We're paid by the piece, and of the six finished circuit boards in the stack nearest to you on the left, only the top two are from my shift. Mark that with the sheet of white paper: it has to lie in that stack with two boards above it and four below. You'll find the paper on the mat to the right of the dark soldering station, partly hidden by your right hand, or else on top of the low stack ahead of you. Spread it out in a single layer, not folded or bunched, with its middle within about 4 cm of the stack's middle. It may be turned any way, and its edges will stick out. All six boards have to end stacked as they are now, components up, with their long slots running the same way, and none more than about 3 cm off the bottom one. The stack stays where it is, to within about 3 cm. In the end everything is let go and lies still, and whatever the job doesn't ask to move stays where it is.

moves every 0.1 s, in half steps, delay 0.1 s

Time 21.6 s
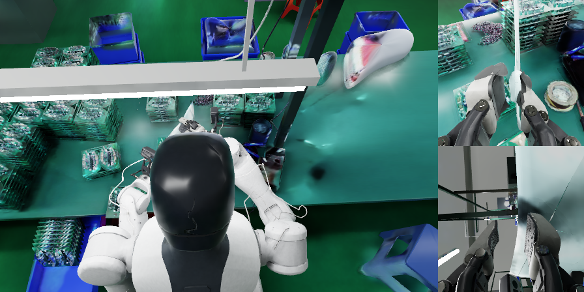C560 R458717403423509563507600495033e554751316 L447740382547507588588499453007e426755250

hold
hold
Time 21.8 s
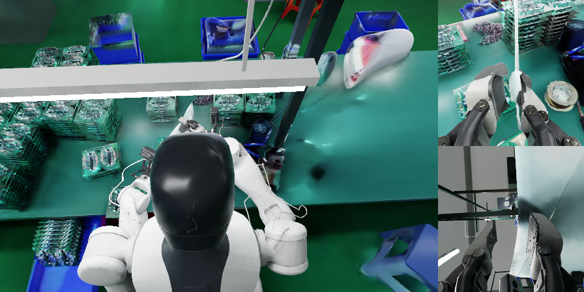C560 R458717403423509563507600495035e554751316 L447740382547507588588499453007e426755250

hold
R512498495500500500508 L490500501500500506494
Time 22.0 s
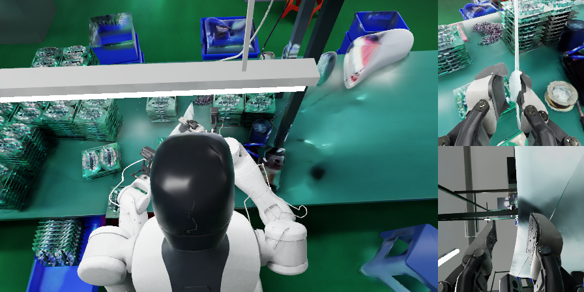C560 R458717403423509563507600495035e554751316 L447740382547506588588499453007e426755250

R525498490500500500508 L482498505499498510494
R554496480500500500527 L457494511500494526494
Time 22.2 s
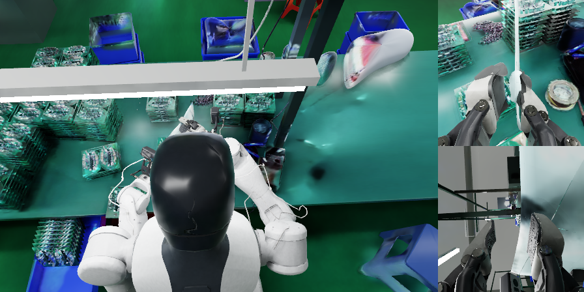C560 R459716402423509563507600495040e556752315 L446740382547508588588500453007e425755250

R577496470500500500523 L437490515499492538494
R593494465500502500539 L412484521500490550494
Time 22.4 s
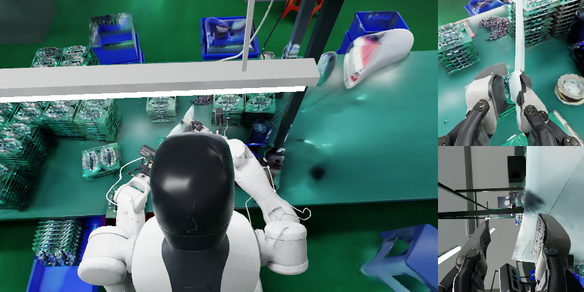C560 R465716400423509563507600495056e560752312 L442740383544513589589509455007e422755252

R597496462500502500528 L400482526501488558494
R595496464500502500539 L391480529501486562494
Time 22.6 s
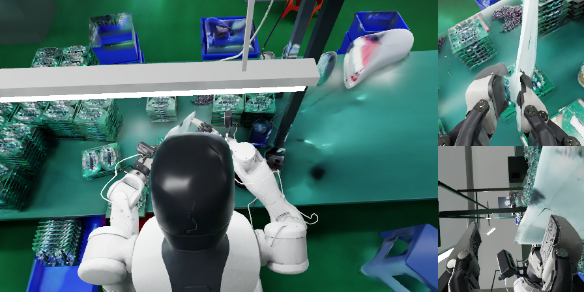C560 R474715396423508563507600495080e566753307 L433740386537522590587526458007e417756255

R591496465500502498525 L391478527501486564494
R564498475500500498522e559484461 L391478527501486564494
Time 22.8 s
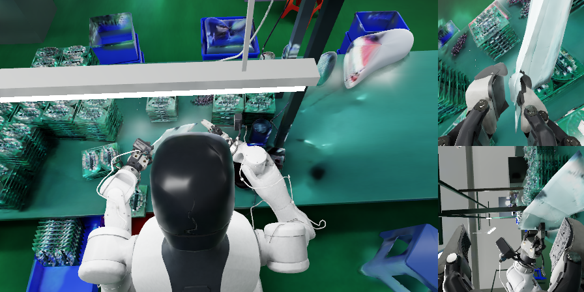C560 R483714393423508563507600495104e573752302 L422738388527529592581545462007e409756260

R543500483500500498510e546484474 L391480527499486564494
R521502492498500500506 L389482527499486564494e401466528
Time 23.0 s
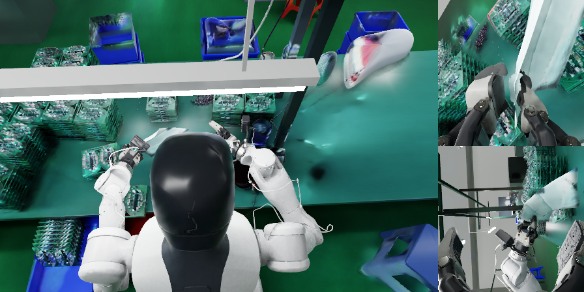C560 R489714390423509563507600495116e578751299 L411736391515534593570563466007e401754263

R508500497 L389482527499488564494e398456522
L391486527497488564494
